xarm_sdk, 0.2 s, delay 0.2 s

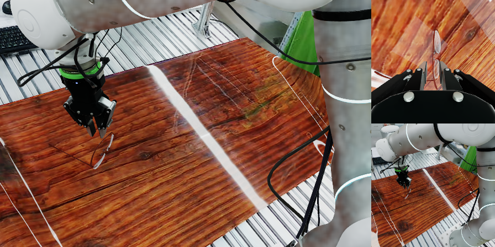R 544 148 80, -21 -17 -96, -74 -62 27, 21. Camera -20 472 790, 49 -53 -69, -57 -80 22
arm.set_servo_cartesian([544.2, 147.7, 80.5, 164.1, 0.1, -50.1])
arm.set_gripper_position(220)

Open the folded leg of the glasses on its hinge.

arm.set_servo_cartesian([542.2, 152.0, 79.0, 163.8, 0.2, -50.3])
arm.set_gripper_position(212)
